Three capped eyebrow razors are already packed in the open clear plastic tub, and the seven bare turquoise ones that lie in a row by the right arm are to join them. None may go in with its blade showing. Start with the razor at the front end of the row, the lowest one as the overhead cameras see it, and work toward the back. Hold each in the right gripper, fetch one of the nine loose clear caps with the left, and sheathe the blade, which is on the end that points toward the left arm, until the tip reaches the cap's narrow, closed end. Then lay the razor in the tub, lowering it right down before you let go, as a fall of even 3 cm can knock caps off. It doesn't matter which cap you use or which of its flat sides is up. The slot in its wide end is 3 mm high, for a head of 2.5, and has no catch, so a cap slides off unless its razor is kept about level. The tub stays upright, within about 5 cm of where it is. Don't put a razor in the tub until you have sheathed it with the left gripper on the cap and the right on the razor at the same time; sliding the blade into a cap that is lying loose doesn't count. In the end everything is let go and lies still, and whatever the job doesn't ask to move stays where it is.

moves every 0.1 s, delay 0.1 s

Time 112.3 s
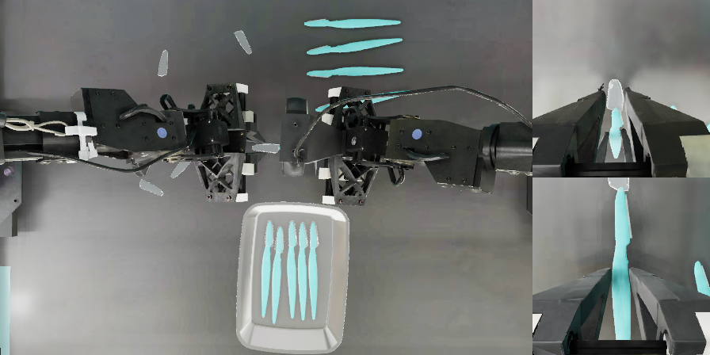C589 R515708263459591503509501600009 L498710264538592500501499600012

hold
R497499499500501499492
R495499499
R491498499500501497492
R489498499499502495492
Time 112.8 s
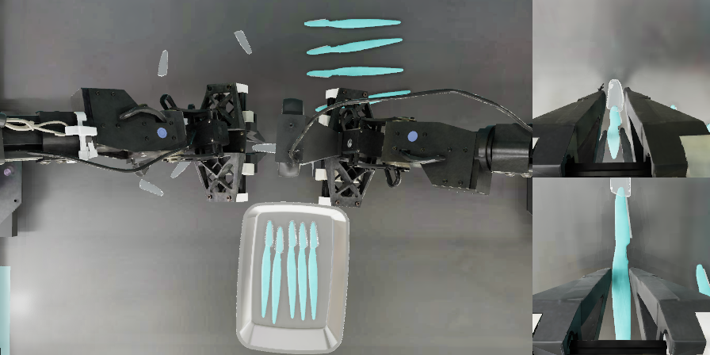C589 R513708263460592503510501599009 L498710264538592500501499600012

R487498499499502496492
R489499499500501497492
R491499500500501497492
R494499500
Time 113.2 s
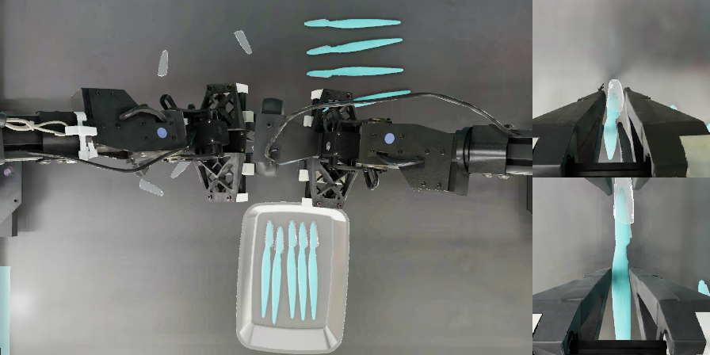C589 R508707263464593504513501599009 L498710264538592500501499600012

R495499500
R493499500
R491499500
R494499500
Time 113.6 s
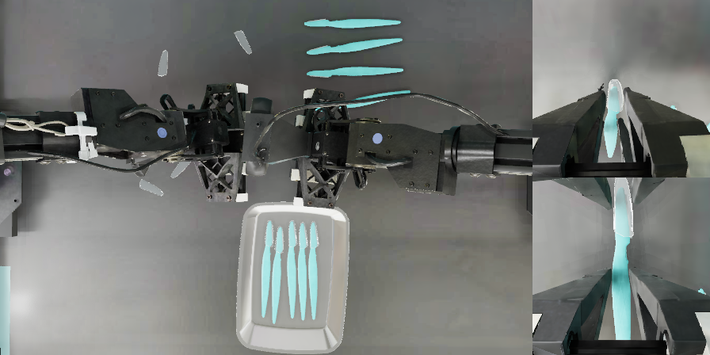C589 R506707263465594504513501599009 L498710264538592500501499600012

R495498500
R496499499
R498499499
hold
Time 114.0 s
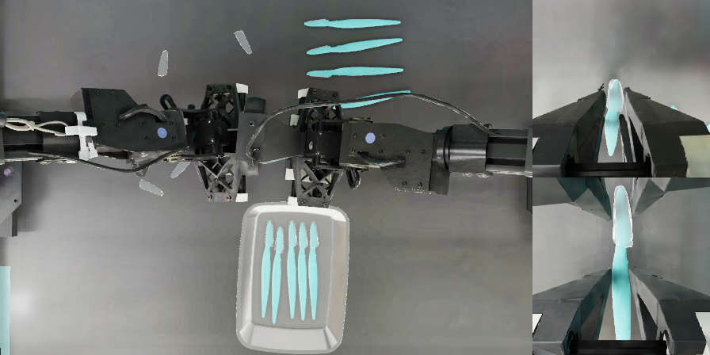C589 R505707263466594504513501599009 L498710264538593500501500600012

R498499499
hold
R499499499
R499499499
R499499499
R499499499
R499499500
R499499499
R499499500
R499499500
R499499500
L500499499500500500517
L500500500500500500517
L500500500500500500513
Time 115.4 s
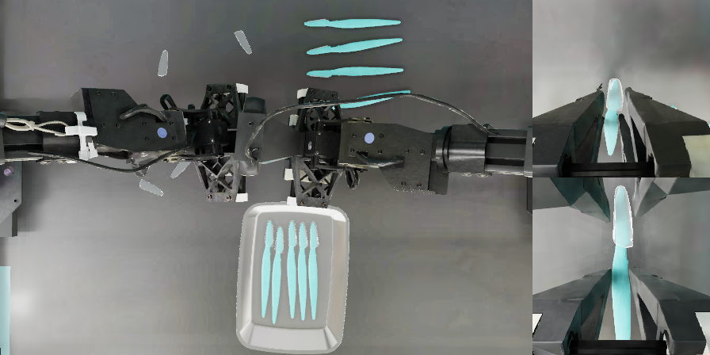C589 R504707262464593504513501599009 L498710264538592500501499600027

R503501501
R503501502
R503501502
R502501502
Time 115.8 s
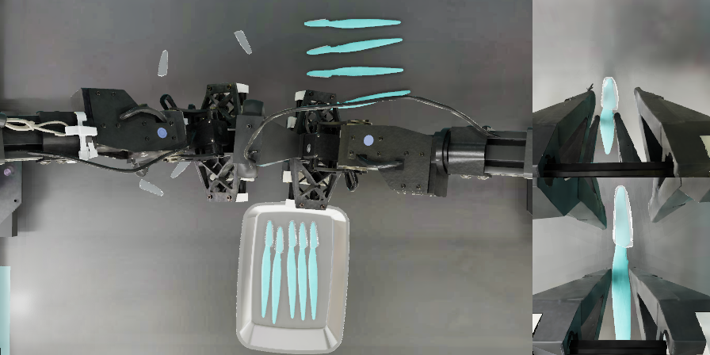C589 R504707262465594504512501599009 L498710264538592500501499600028

L496500500
L493499500
R503496501 L483497500
R504490501 L475495500
